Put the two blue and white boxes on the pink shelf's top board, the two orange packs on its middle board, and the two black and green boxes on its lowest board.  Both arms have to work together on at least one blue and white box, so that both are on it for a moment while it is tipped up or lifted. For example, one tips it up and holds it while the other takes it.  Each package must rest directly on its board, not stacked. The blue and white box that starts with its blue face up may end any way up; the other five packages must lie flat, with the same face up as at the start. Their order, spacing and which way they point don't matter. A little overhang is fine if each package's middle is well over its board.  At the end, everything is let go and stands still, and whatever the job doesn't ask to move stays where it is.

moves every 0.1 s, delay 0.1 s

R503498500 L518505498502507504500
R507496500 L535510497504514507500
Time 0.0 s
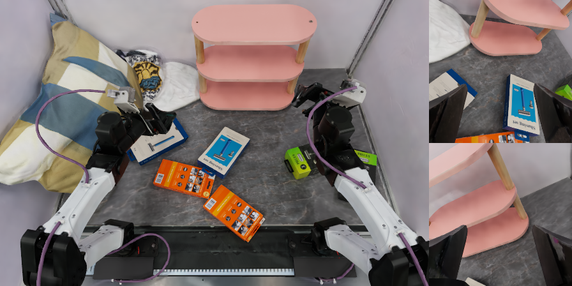C559 R567656386516499599591539486086 L456674383544515588584457465085

R512496499500502500500 L559521493505523512500
R516495498500503501500 L572528491507529515500
R517494497501504501500 L578531488509532517500
R516493496502504501500 L579529486511532516500
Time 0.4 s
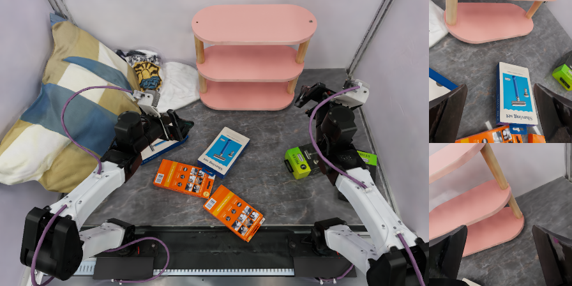C559 R571657386518501598591538483086 L473684380559523577579464450085

R515493496502505501500 L579524486513531515500
R515495496502505501500 L581516487515531513500
R515497497501505501500 L582509488517530512500
R516497497501506501500 L583508487517529510500
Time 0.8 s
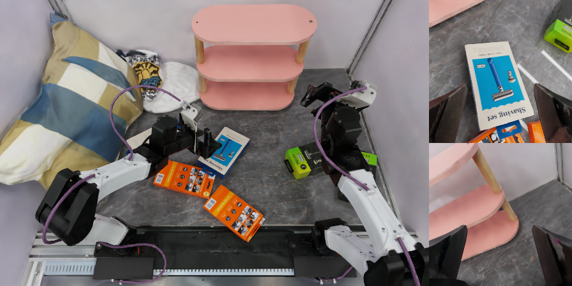C559 R575656386522500597590539480086 L496700374575535556565477427085

R515497498501506500500 L583510485516526509494
R515496498501506500500 L583512485515524509494
R517495499501507500500 L583511486514520507494
R518493500501507500500 L583511489513517506500
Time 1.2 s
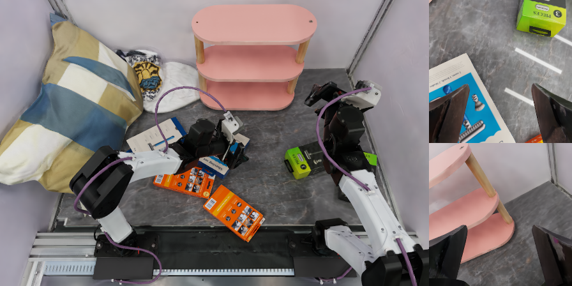C559 R578656385526500597589539476086 L521708367584541536544490411080

R517492501502507500500 L581513489510510503500
R516491502502507500500 L579516488508506501500
R514495503502506500500 L565519489505503500500
R512498503502505500500 L554519491504502498500
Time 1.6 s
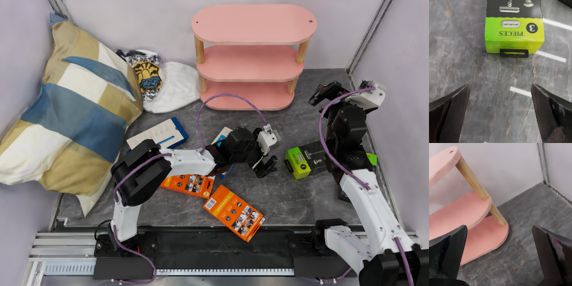C559 R582657386530501595588539472086 L546717362586544527531498405078

R510495502503504500500 L533506499504500497500
R507493501503503500500 L520493505504499495500
R505493501503502500500 L513483507504499494500
R505493501503502500500 L512478507504499493500
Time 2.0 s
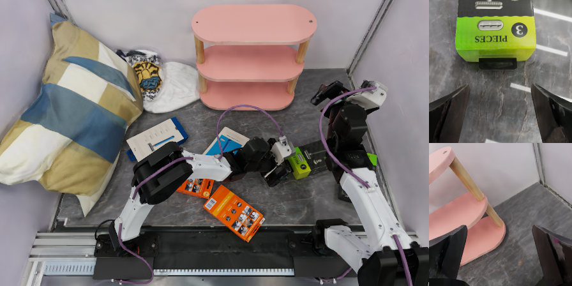C559 R584658386532501595587538470086 L553725359584547526530499405078

R505493501503502500500 L512479506504499494500
R504493501503502500500 L511481505503499494500
R503493501503501500500 L510483504503500495500
R502495501 L507488501502500496500
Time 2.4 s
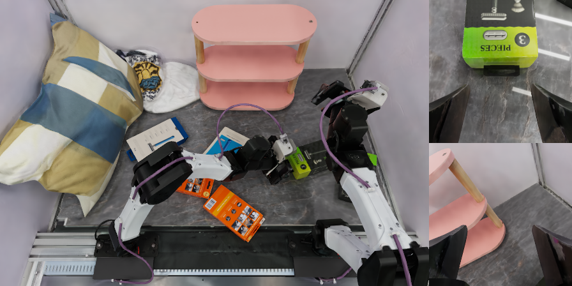C559 R584657386533501594587539470086 L555722361586543528531500405078

R502496500 L503495499
R501498500 L501499498
L500500498
hold
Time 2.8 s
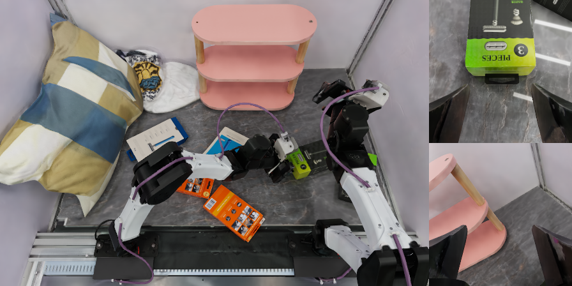C559 R585656386533499594587539470086 L557720361587540529531501405078

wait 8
L504512501
L509522503
L514531505499501500493
L518538506499501501493
L515528505499501500478
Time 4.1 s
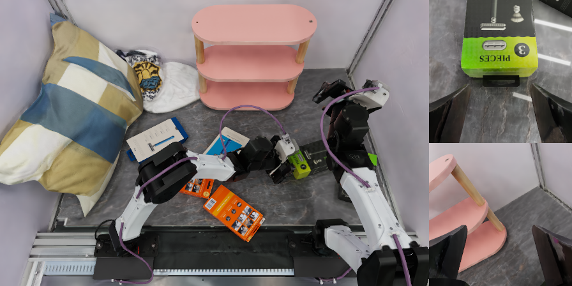C559 R585656386533499594587539470086 L559725361587541528531501405074

L512514504500500499482
L510500502501500498473
L510495503502500497485
L506499504501499498489
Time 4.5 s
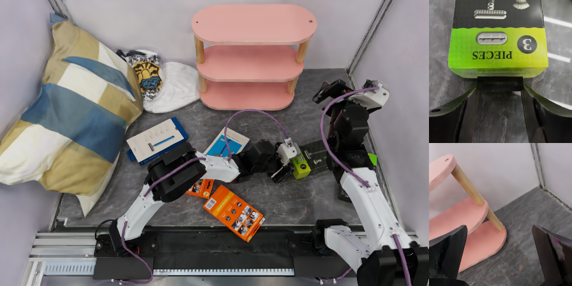C559 R585656386533499594587539470086 L560731362586543528531500405052

L503501506500497499489
L504498502499489502490
L504495498497482504490
L508490492492476501490
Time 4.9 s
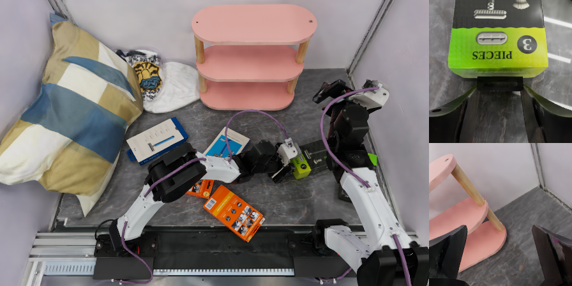C559 R585656386533499594587539470086 L561731361585544530533500406051

L509485489488473497490
L508482491484472492490
L508480494482471488490
L508479496481472485490
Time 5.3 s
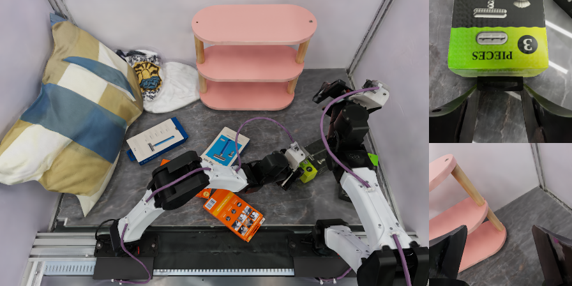C559 R585656386533499594587539470086 L565730356578547542552491415051

L508479496481472484490
L509478495481473482490
L510478495482473481490
L510478495483474479490
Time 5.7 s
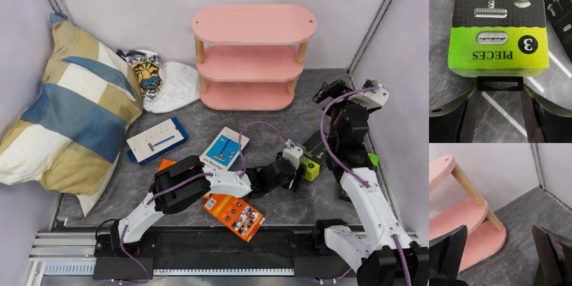C559 R585656386533499594587539470086 L567727353572545553568471433051

L510478497484475478490
L509477501485476475490
L509475503485478473490
L506475506485482470490
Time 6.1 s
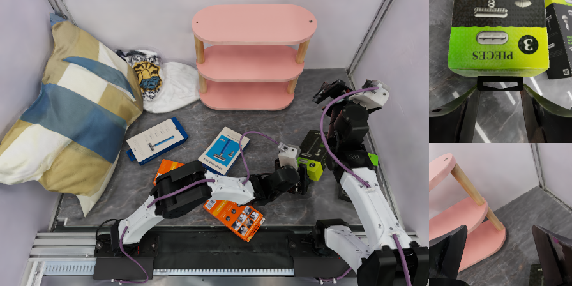C559 R585656386533499594587539470086 L570725349568542560573450454051

L502475508485486467490
L496477510486490466490
L491476512485493465490
L488476513485496465490
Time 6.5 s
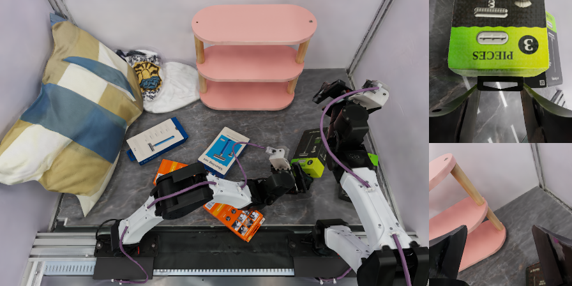C559 R585656386533499594587539470086 L570723348570534563562427471051

L486477515485497466490
L485480515485498467490
L485484515485497468490
L487489513487498473490
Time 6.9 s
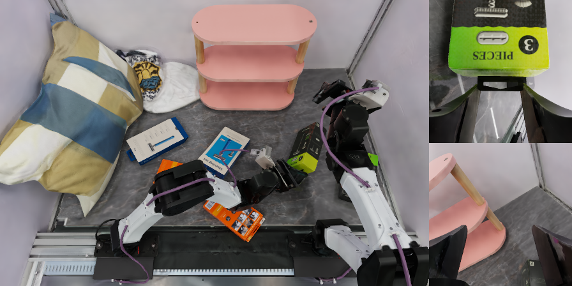C559 R585656386533499594587539470086 L566721351575523562539409485051

L489496512490498477490
L492500508494499485514
L493503506497499491500
L495501505499500495515
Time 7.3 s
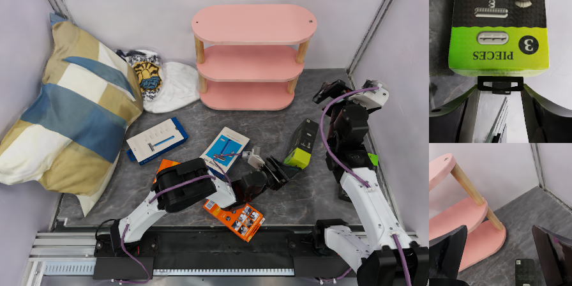C559 R585656386533499594587539470086 L563720353577515562522403496058

L497500504500500496500
R501500500 L489500498
R501501499500501500500 L481499492
R498508496496502500500 L473494487
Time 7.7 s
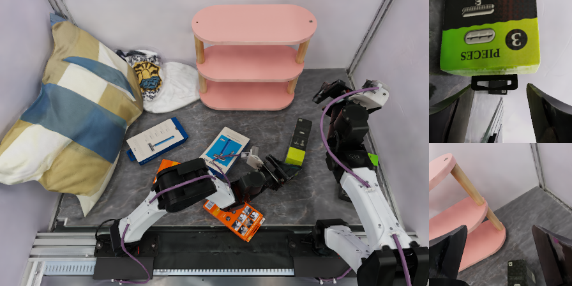C559 R585656386533499594587539470086 L562720353577514563520402498067

R494515493493503500500 L471478486501500498500
R482534483482502499500 L469463490502501497500
R470552474472500498500 L467459493502502496500
R465564467466498499500 L463463498502502497500
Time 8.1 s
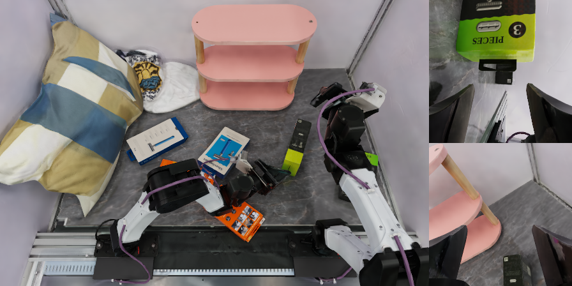C559 R582661384535507593587535465086 L552719349577516562521402499067

R468569463463499499500 L460472501502502498500
R473567460463502500500 L455478503
R475562459464503500500 L452480503
R473557459465504501500 L447479500502503500500
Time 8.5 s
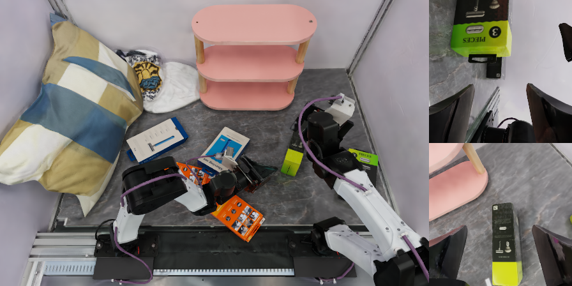C559 R571682374530539587590519460086 L539711348577515562520402499067

R472554458466505501500 L444476500502503500500
R472544466471504500500 L446476502503502500500
R473535474477503499500 L449481503503501501500
R483517485487504500500 L468494500502502503500
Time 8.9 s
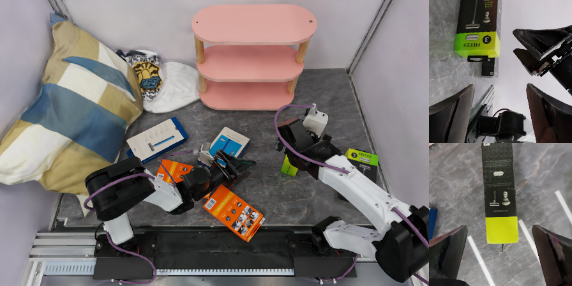C559 R561700364530566569591502458086 L522701350576511564516401499067

R490504492495504501500 L483507497501503505500
R495494497499503503500 L496513495500504506500
R496491500501502503500 L498515495500504507500
R495491501502501502500 L498515496500503506500
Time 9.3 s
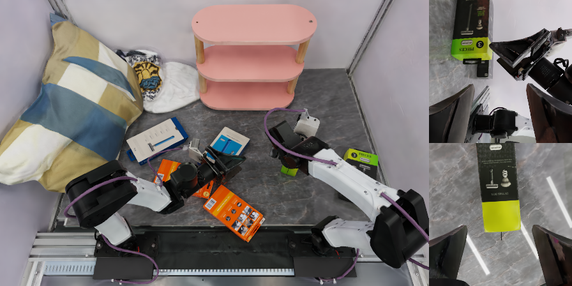C559 R559705360533572561590497456086 L516698351576509565514401498067

R494491502502501502500 L498514497501503506500
R495492502 L498511497501502505500
R497495501 L499509498500501504500
L499506500
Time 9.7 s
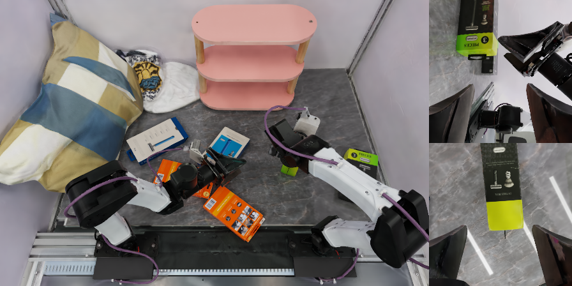C559 R558703361532572562589499455086 L516700350577512562517402497067

L499504501
L499502501
L500500501
hold
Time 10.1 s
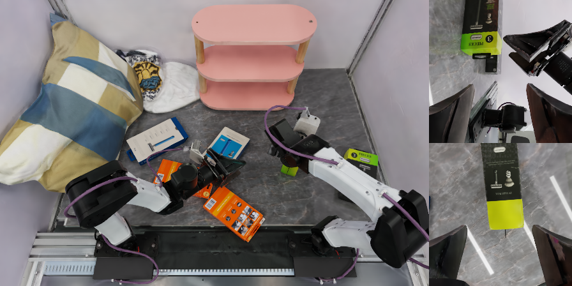C559 R558703361532572562589499455086 L516701349577513562519402497067

R503502504501494500500
R506504507502489500500
R507516509503490501500
R507529509503493502500
R503540509501496501495
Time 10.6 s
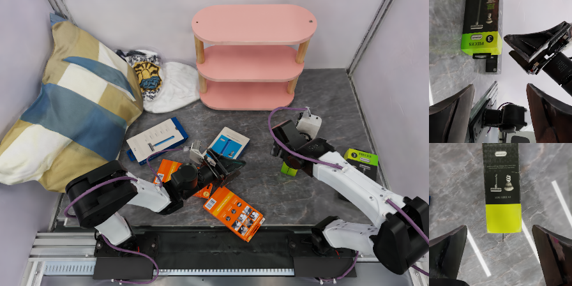C559 R560704361528570565592500460086 L516702349577514562520402497067

R501544509500497501495
R501536508500498501486
R502528505500498501489
R501516504501499502472
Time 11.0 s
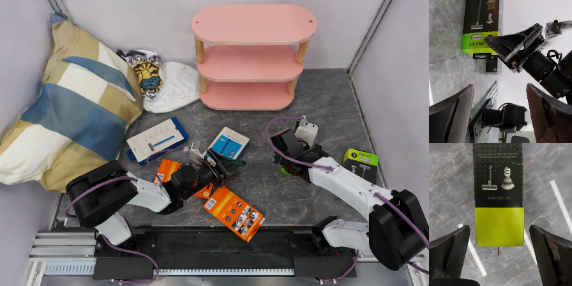C559 R561716362528571564592498461076 L516702349577514562520402497067

R501511503501499501479
R501510502500499501470
R502510501499499501484
R502511500499499501485
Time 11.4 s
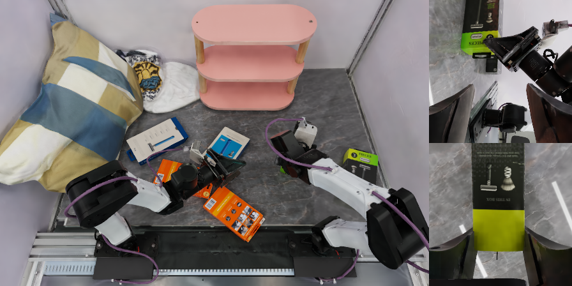C559 R561717362528571565592499462052 L516702349577514562520402497067

R502512500499499501486
R503510499498499500480
R503508498498500500480
R503503497497499500463
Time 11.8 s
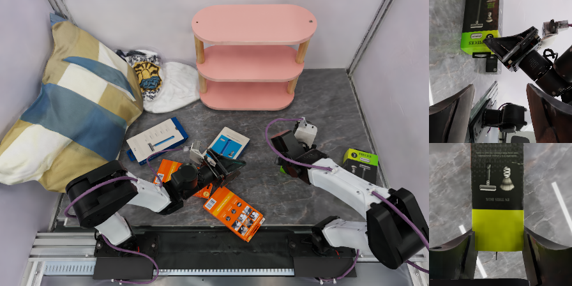C559 R561717363528571565593499462051 L516702349577514562520402497067

R503497496497499501463
R499486498499499505460
R495475500501498510460
R490465509508497521460
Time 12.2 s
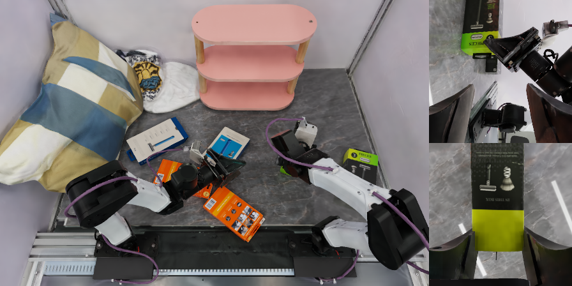C559 R561716362527572564593499463051 L516702349577514562519402498067

R485459518516497530490
R482460525520496537490
R478463529523494539490
R477471531523492540490
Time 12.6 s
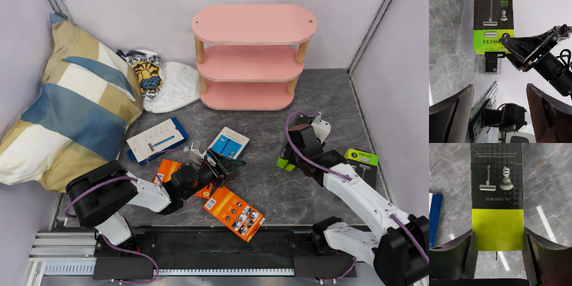C559 R560707363510571570590525463051 L516702349577514562519402498067

R476475530522490540490
R477471531523488541490
R477464533525486542490
R480459534526484542490
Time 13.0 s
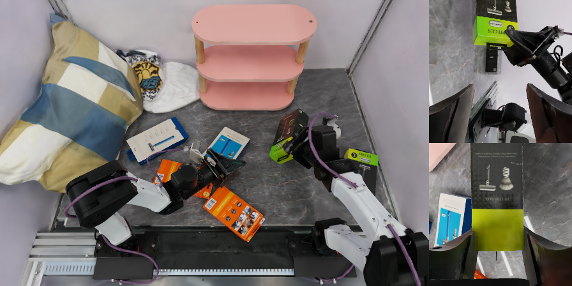C559 R558707368486563576575557467051 L516702349577514562519402498067

R483458533525483541490
R487458530523482540490
R491456527522481539490
R496455527521481538490
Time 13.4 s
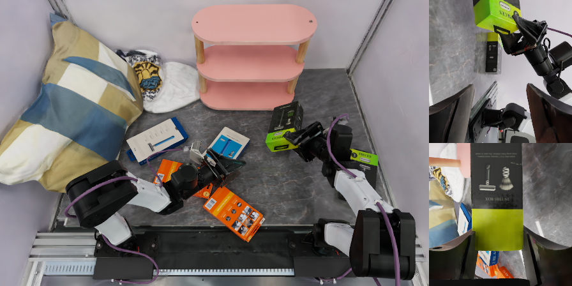C559 R558705377463547580549583474051 L516702349577514562519402498067

R500456526519481537490
R501462528516483532490
R501465531514485526490
R499461524517488516490
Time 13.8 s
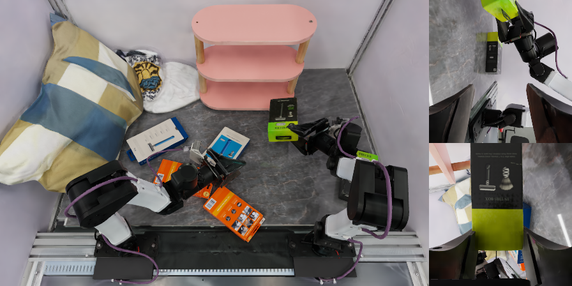C559 R560706385445531577517595473051 L516702349577514562519402498067

R498460513518490508490
R498462502518492503490
R499467499516493501490
R500471499515494499490
